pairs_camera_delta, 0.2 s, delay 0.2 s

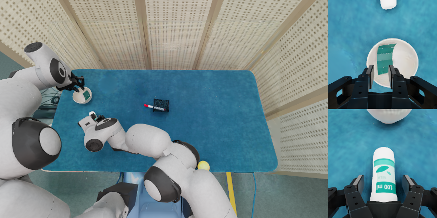R -442 71 905, -41 -28 87, 81 -54 21, 60. L -514 -124 857, 0 37 93, -89 42 -17, 24. Camera 894, 1 -36 -93

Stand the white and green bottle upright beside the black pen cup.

R: position x=+2 y=+1 z=-1 grip=-40 | L: grip=-1
